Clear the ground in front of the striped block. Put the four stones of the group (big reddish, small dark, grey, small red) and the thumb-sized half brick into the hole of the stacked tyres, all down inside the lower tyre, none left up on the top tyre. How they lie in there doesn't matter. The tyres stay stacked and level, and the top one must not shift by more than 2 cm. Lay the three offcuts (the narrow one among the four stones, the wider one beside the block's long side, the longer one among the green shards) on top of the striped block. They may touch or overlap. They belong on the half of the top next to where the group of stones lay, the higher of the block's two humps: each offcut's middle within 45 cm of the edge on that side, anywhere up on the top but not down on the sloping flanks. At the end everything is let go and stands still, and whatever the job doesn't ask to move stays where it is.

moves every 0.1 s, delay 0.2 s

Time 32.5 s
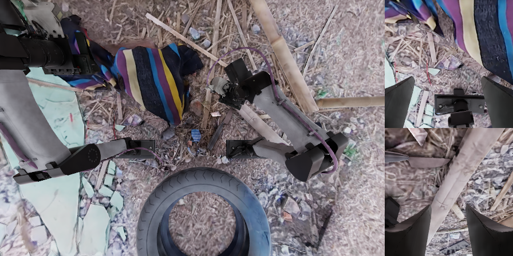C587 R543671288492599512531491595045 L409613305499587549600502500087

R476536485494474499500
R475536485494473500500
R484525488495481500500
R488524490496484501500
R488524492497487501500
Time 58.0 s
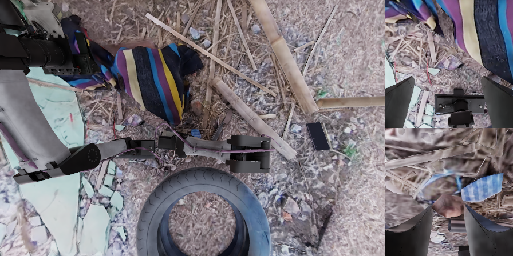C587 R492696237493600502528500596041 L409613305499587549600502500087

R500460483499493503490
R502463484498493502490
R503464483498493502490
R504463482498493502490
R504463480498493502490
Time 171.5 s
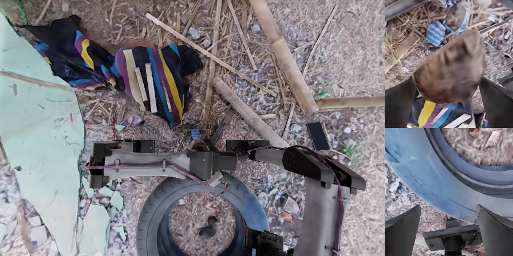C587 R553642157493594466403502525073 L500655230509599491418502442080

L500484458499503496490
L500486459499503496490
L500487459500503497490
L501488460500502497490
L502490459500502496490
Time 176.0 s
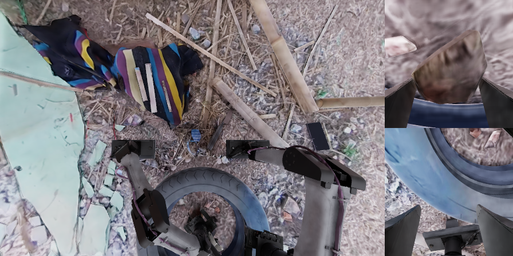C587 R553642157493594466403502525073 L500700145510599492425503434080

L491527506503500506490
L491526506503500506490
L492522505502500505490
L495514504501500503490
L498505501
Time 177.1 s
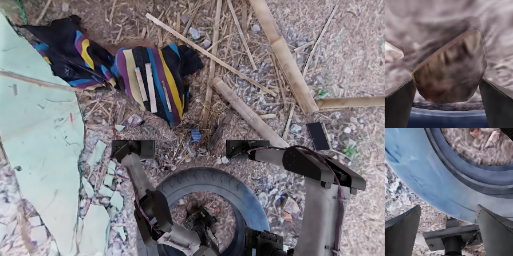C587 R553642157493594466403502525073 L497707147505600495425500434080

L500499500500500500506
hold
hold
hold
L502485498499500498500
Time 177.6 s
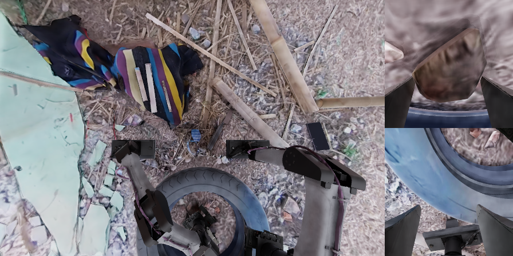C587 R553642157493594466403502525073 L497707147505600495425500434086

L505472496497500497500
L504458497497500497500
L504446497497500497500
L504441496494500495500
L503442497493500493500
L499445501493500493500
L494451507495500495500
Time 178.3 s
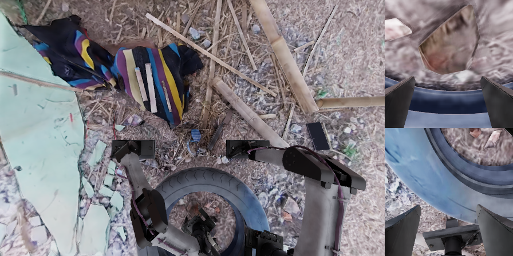C587 R553642157493594466403502525073 L497691147508599492425500434086

L492456510496500496500
L492459510496500496500
L492458510495500495500
L492457509495500495500
L492456509495500495500
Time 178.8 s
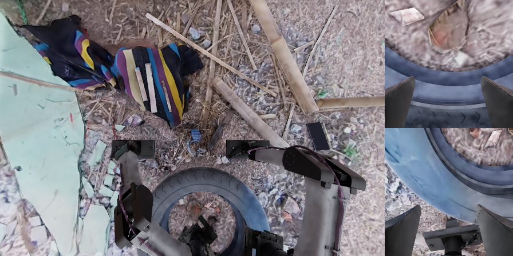C587 R553642157493594466403502525073 L496672148515597483425500434086

L492457510495500495500
L491458510494500495500
L491459511494500494500
L492473508496500496500
L494487506
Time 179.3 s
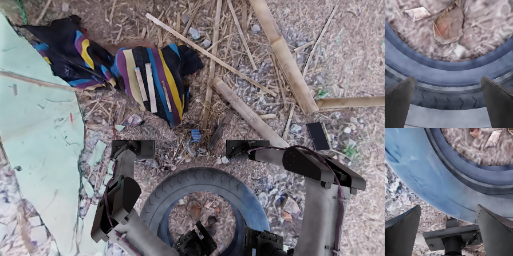C587 R553642157493594466403502525073 L494654151524594474425500434086

L496500505
L497505505503500502500
L497505505
L498504503
L499503502
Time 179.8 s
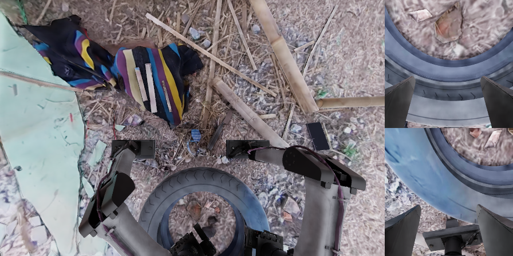C587 R553642157493594466403502525073 L493650152525593472425500434086

L499503502
L500503502
L500503501
L500503501
L500503501
L500503501
L500502501
hold
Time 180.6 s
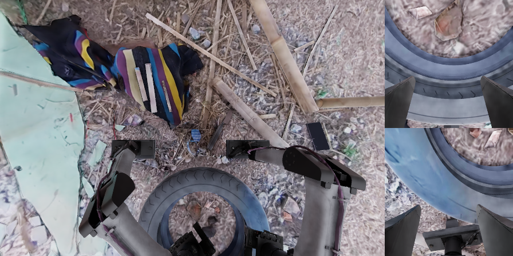C587 R553642157493594466403502525073 L492650152525593473425500434086

hold
hold
hold
hold
hold
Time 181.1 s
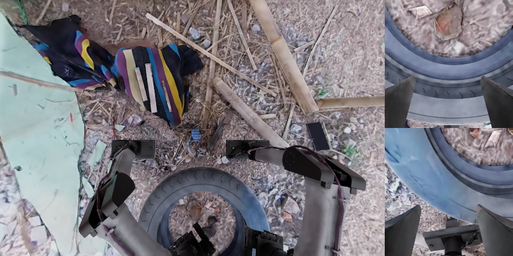C587 R553642157493594466403502525073 L492650152524593473425500434086

hold
hold
hold
hold
hold
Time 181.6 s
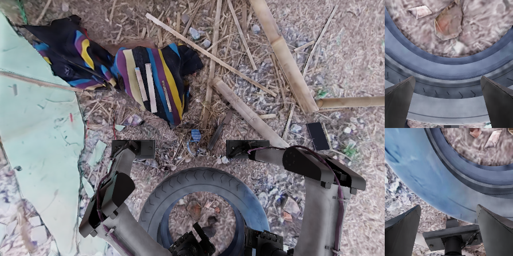C587 R553642157493594466403502525073 L492650152524593473425500434086

hold
hold
hold
hold
hold
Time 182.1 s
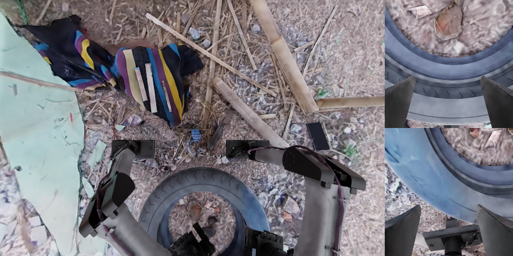C587 R553642157493594466403502525073 L492650152524593473425500434086

done
